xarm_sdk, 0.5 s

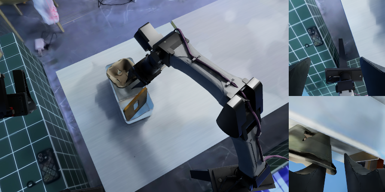R 383 45 112, 6 43 -90, -79 -54 -31, 29. L 272 348 297, 45 -1 -89, -2 -100 0, 87. Camera 81 42 762, 35 -5 -94, -14 -99 0
right.set_servo_cartesian([382.8, 45.0, 111.6, -161.1, 18.1, -49.7])
right.set_gripper_position(285)
left.set_servo_cartesian([272.2, 347.9, 297.3, -179.9, -26.7, -1.4])
left.set_gripper_position(850)

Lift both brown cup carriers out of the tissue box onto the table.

right.set_servo_cartesian([382.2, 45.0, 119.5, -160.3, 17.3, -49.5])
right.set_gripper_position(0)
left.set_servo_cartesian([272.2, 347.9, 297.4, -179.9, -26.7, -1.4])
